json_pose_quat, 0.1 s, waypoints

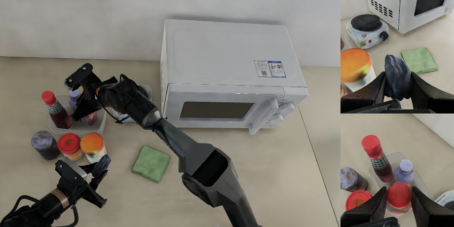R 416 158 208, 39 55 -74, 79 -61 -3, 33. L 223 113 140, 66 -55 -50, -64 -77 1, 29. Camera 0 -4 881, 48 -11 -87, -5 -99 10
{"right": {"position": [0.416, 0.158, 0.208], "rotation": [0.172, -0.839, -0.408, -0.317], "gripper": 0.033}, "left": {"position": [0.223, 0.113, 0.140], "rotation": [0.171, 0.817, -0.291, 0.468], "gripper": 0.029}}

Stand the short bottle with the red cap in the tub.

{"right": {"position": [0.420, 0.162, 0.213], "rotation": [0.169, -0.833, -0.408, -0.334], "gripper": 0.000}, "left": {"position": [0.222, 0.112, 0.140], "rotation": [0.170, 0.817, -0.291, 0.468], "gripper": 0.000}}
